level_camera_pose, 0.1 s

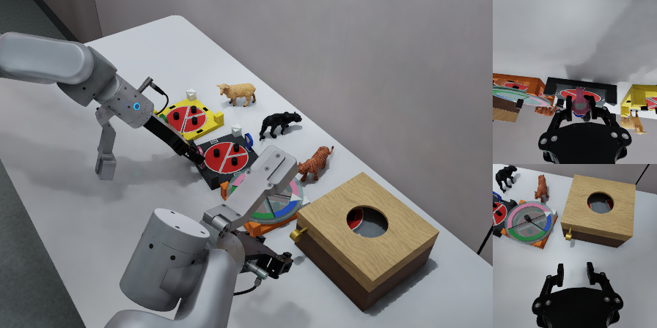R 32 583 417, 44 71 56, 79 0 -62, 38. L -103 671 708, 59 80 12, -45 21 87, 27. Camera 717, 0 70 71, 100 0 0
R508646354544571556579500438038 L474668427559580512455521587027

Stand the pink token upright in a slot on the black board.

R508646354544571556579500438039 L474668427559580512455521587000
